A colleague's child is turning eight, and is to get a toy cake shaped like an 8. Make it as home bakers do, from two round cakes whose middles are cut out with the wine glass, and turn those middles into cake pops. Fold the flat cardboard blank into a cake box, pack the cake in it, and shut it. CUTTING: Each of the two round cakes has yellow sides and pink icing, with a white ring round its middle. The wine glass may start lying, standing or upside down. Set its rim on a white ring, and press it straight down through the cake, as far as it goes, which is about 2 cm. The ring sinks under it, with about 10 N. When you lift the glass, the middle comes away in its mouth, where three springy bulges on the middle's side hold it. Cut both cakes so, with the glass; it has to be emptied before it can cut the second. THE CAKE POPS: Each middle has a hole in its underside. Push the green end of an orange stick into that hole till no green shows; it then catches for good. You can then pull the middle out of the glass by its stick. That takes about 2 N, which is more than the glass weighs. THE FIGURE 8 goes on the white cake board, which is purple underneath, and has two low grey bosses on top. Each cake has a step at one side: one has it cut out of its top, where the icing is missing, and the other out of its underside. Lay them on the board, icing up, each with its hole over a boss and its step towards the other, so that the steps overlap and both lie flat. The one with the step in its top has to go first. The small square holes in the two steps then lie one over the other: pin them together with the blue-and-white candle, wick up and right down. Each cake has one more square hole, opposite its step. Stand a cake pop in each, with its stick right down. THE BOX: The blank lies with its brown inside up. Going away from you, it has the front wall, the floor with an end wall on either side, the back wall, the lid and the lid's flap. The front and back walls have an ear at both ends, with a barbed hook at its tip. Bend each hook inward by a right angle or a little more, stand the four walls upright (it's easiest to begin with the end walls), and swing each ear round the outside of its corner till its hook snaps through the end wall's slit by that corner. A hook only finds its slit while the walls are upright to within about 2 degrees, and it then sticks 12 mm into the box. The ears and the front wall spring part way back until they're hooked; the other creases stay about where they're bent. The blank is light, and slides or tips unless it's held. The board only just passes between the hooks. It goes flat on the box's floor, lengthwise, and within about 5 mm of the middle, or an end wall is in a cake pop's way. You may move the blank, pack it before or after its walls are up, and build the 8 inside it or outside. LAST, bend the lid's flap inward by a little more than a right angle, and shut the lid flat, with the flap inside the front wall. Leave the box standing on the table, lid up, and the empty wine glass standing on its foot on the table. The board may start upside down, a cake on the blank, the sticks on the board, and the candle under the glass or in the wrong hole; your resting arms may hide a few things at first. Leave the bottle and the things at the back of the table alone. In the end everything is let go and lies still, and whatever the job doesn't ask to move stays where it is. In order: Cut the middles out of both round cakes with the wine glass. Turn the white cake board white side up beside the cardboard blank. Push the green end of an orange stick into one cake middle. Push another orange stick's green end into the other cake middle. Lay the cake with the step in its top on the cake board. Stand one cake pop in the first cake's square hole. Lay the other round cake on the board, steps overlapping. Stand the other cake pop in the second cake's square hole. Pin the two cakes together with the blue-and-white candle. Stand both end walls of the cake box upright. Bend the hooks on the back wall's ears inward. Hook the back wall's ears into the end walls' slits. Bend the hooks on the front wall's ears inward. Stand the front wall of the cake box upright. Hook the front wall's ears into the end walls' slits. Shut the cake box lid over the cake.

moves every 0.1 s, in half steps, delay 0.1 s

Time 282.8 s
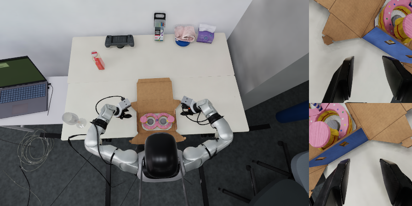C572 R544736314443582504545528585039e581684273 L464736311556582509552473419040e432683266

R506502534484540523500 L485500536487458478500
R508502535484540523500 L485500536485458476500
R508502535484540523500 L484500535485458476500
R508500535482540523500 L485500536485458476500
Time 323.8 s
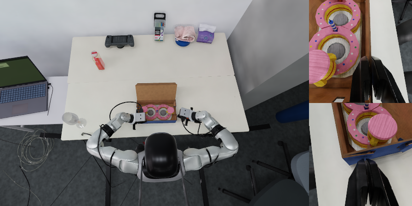C572 R537737306431570516523500597000e587686260 L489737299572570500502498400003e431691263

R526494504 L494510501495496503498
R524494504 L494510501495496503498
R518496504 L494508501495496503498
R515500506 L494508499495496503498
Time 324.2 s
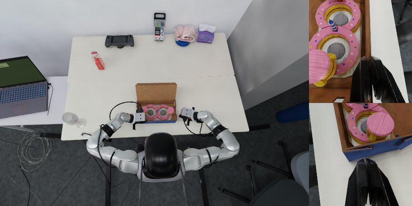C572 R539736306431570516523500597000e587685259 L489737299572570500502498400003e431691263

R513502505 L494508499495496503498
R513502505 L494508501
R511502505 L494508501495496503498
R511502505 L494508499495496503498
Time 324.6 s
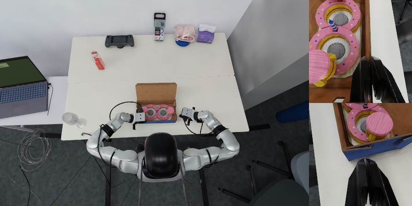C572 R540735307431570516523500597000e587684259 L489737299572570500502498400003e431691263

R510502502 L494508499495496503498
R508502500 L494508501495496503498
R504500501 L494508501495496503498
L494508501
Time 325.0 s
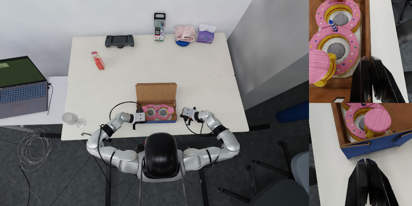C572 R541736307432571517524500597000e587684259 L489737299572570500502498400003e431691263

L494508501
L494508501
L494508499
R494470501 L494508501
R489440502 L494508501
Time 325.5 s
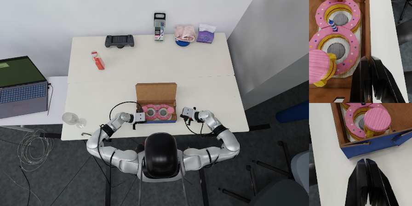C572 R541735307432571517525501597000e587684259 L489737299572570500502498400003e431691263

R488444499 L494508499
R468478480498484501522 L494508501
R451506464496468501522 L494508501
R441514455496458501516 L494508501
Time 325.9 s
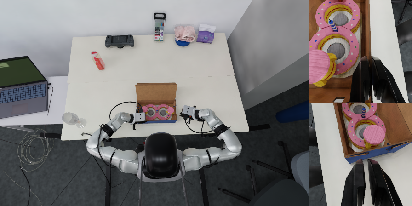C572 R537728306431571515521501598012e587681259 L489737299572570500502498400003e431691263

R443520454497456497500 L494508501
R450532466497470497500 L494508501
R455542481499484496500 L494508501
R463546491 L494508501
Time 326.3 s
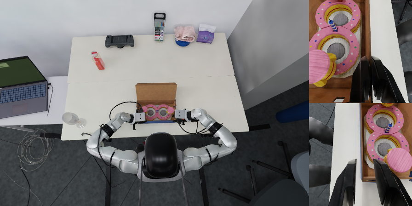C572 R527730300428569498500503600021e585687264 L489737299572570500502498400003e431691263

R468542497 L494508499
R476534496 L494508499
R480526497 L494508499
R490516498500500498491 L494508501
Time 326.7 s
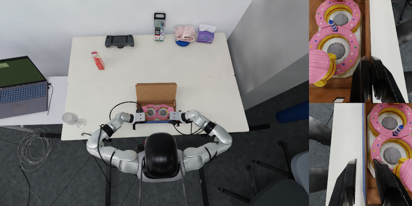C572 R521737299429570497499503600021e583692268 L489737299572570500502498400003e431691263

R495508497500498498491 L494508501495496503498
R499504498500498498494 L494508501495496503498
R499504496 L494508501
R499504498 L494508499
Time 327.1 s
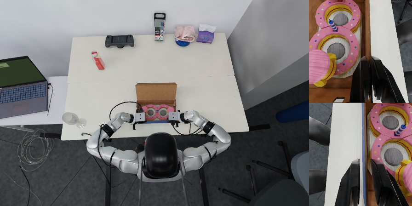C572 R521738299429571497499503600013e583693268 L489737299572570500502498400003e431691263

R499504498 L494508501
R499502498502498500487 L494508501
R498500500502500500487 L494508501
L494508501
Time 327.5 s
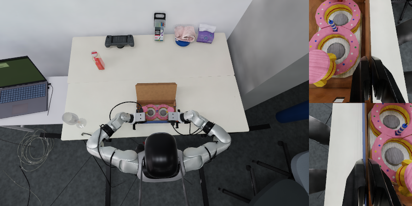C572 R521738299430571497499503600003e583693268 L489737299572570500502498400003e431691263

L494508499
L494508501
L494508501
L494508501497496503514
L494508499497496503514
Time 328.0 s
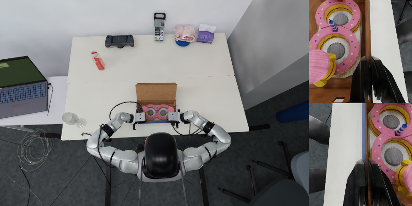C572 R521738299430571497499502600002e583693268 L489738299571570499502497400004e431691263

L498502501500498500511
L504492511507500497500
L504492511505500497500
L502492509
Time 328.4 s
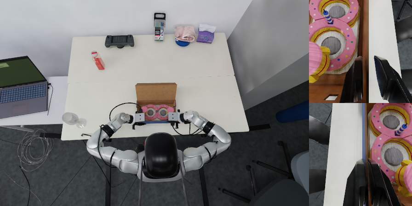C572 R521738299430571498499502600002e583693268 L488740298570571498504493400016e431691263

L503494505
R502502500496500501498 L489482504
R501502502494500501498 L475472502
R500504502492500500498 L459454501
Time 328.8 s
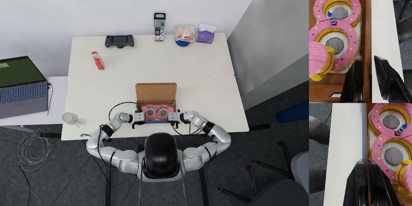C572 R520738299429571497498502600002e583693268 L486738299570571499504495400016e431690262

R500504502492500498498 L452444501
R502506499492500498498 L458450503
R503508497492500498498 L455470491502486499484
R503508495494500499498 L445486479504472499484
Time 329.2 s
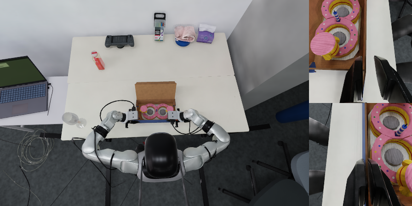C572 R520738300429570496498504600002e582694269 L478731299570572500505495400011e429684257

R503508495 L461494481504478499495
R503508495 L475492486507482496500
R503506495 L474494488505480495500
R503504495 L461498481502476499500
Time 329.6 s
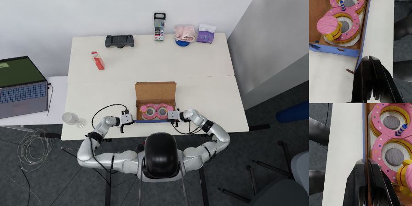C572 R520738300429570495498505600003e582694270 L469730295567573514521499402000e428676249

R503504497 L480498487501484496500
R503504497 L493510494501492496500
R503504497 L499520496
R503502497 L497526495
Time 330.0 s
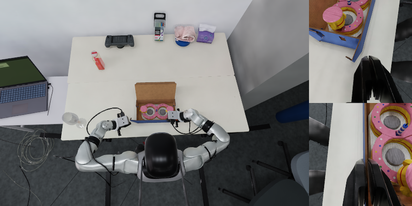C572 R520738300429570495498505600003e582694270 L467729294568571519526501404000e428672246

R503502497 L493526496
L495526497
L495524497
L495524497
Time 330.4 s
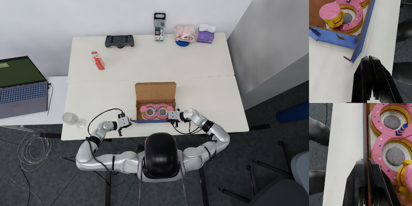C572 R520738300429570495498505600003e582694270 L467733294568570519527500404000e428675247

L493520496
L493516494
L493510494
L495508495
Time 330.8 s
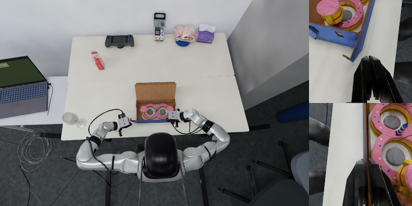C572 R520738300429570495498505600003e582694269 L467735294568571519527501404000e428676248

L497508495
L495508495
L497506497
L496502499
L498502500
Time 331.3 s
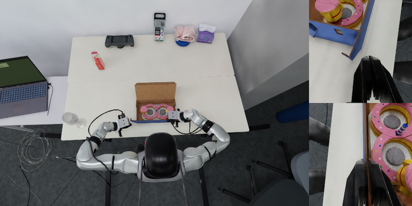C572 R520738300429570495498506600003e582694269 L467736294568571519527500404000e428676248

hold
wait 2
L499508506
L497516512
L498514524
